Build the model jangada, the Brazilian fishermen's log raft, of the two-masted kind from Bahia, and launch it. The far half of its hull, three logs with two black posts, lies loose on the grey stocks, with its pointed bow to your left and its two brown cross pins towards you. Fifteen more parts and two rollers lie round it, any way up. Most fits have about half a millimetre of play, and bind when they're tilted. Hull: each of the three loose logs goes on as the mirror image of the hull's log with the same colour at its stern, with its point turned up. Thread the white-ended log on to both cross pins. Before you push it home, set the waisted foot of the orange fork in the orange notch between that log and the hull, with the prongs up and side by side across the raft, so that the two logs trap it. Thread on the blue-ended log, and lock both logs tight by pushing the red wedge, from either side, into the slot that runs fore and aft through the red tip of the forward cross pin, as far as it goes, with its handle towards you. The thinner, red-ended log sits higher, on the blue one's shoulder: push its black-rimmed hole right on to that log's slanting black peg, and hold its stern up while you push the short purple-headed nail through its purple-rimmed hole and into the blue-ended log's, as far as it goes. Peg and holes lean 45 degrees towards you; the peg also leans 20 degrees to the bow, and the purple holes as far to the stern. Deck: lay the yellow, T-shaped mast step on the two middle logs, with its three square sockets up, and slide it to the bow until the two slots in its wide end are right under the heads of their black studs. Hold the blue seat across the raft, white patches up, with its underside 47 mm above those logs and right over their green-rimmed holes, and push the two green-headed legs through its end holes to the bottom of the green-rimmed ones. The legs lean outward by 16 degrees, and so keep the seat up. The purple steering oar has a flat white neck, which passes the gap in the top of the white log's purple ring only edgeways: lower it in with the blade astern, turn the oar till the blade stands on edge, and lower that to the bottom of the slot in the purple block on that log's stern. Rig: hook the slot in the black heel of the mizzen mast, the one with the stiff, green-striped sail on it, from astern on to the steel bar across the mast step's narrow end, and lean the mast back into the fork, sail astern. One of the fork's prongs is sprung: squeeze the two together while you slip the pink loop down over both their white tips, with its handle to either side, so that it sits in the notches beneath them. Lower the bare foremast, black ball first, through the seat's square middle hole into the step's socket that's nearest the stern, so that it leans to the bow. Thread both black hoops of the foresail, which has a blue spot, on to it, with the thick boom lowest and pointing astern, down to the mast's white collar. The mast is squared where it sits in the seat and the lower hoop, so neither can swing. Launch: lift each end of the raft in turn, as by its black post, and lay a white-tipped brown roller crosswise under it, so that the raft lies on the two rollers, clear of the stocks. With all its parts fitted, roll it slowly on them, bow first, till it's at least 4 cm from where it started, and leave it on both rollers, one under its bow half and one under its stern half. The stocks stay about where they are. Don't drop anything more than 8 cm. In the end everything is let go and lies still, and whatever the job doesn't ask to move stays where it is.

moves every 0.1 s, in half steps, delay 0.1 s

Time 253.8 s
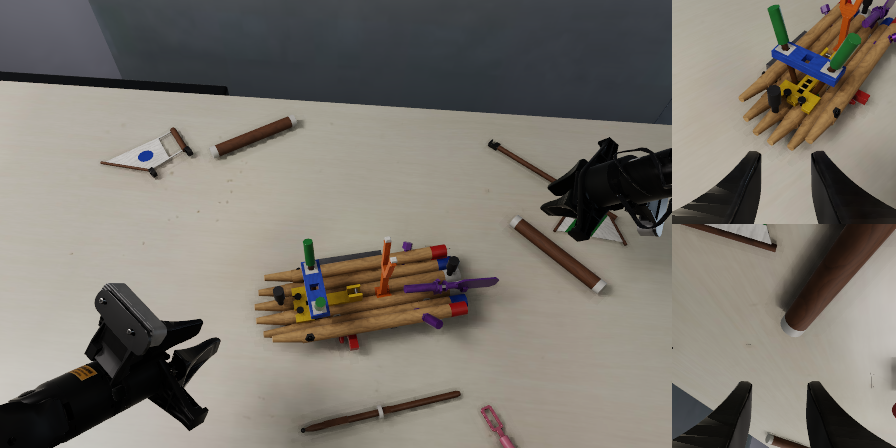C557 R585663372462586534450512414029 L460646308558555561572501431026

R607526588493544487500
R588544580495538488500
R551540549497524492500
R524524522497512494500
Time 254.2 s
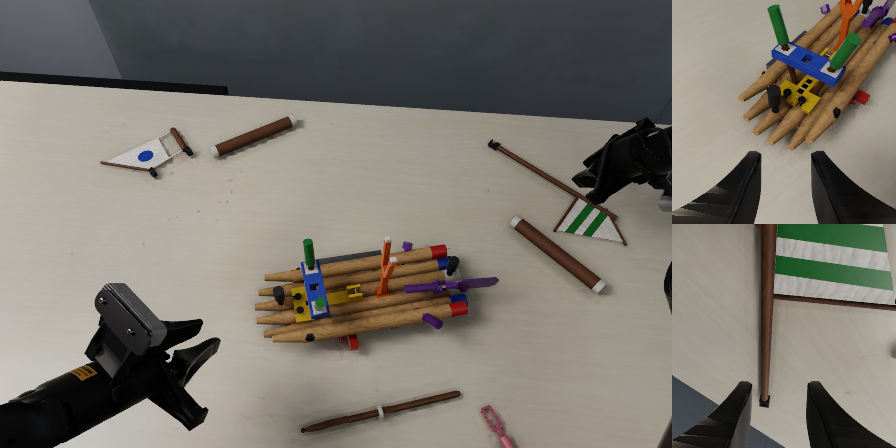C557 R600669385476589538433513427029 L460646308558555561572501431026

R509506507
R505494508
R503494506
R503498506
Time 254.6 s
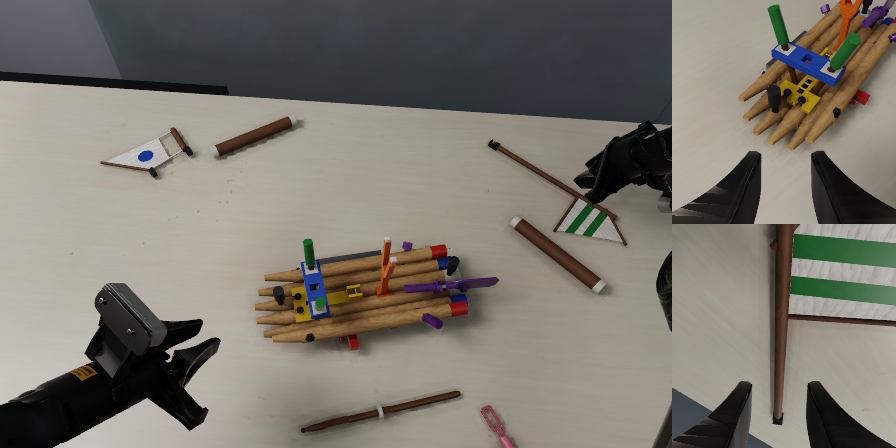C557 R601670385477590538433513427029 L460646308558555561572501431026

R500498504
hold
hold
hold
